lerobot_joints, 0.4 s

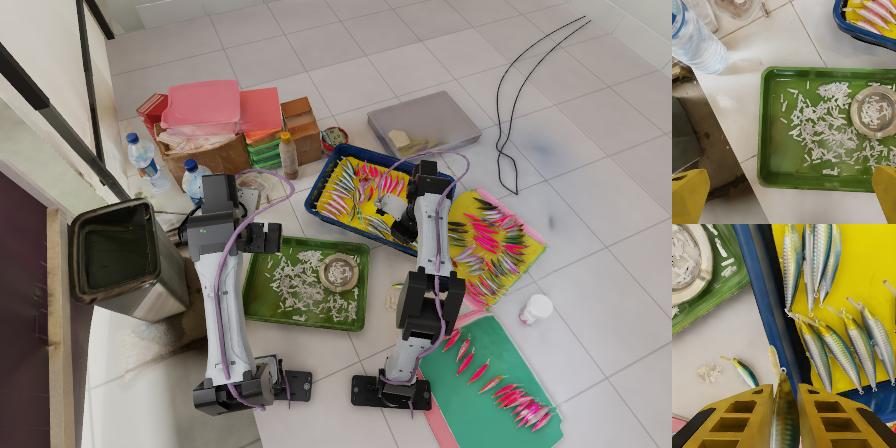R joints -5 107 101 -77 -7 -61, 376 -163 168, 12 11 -99, 83 -56 4, 14. L joints 14 76 97 -84 5 12, 267 199 308, 45 2 -89, 1 -100 -1, 94. Camera -84 -6 994, 50 2 -87, 6 -100 1
{"right_j1.pos": -4.9, "right_j2.pos": 107.5, "right_j3.pos": 100.6, "right_j4.pos": -76.8, "right_j5.pos": -6.9, "right_j6.pos": -60.7, "right_grip.pos": 15, "left_j1.pos": 13.8, "left_j2.pos": 76.2, "left_j3.pos": 97.0, "left_j4.pos": -84.2, "left_j5.pos": 5.4, "left_j6.pos": 11.9, "left_grip.pos": 100}

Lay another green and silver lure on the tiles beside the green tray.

{"right_j1.pos": -7.5, "right_j2.pos": 97.2, "right_j3.pos": 86.7, "right_j4.pos": -75.5, "right_j5.pos": -10.6, "right_j6.pos": -72.9, "right_grip.pos": 10, "left_j1.pos": 13.8, "left_j2.pos": 76.2, "left_j3.pos": 97.0, "left_j4.pos": -84.2, "left_j5.pos": 5.4, "left_j6.pos": 11.9, "left_grip.pos": 100}
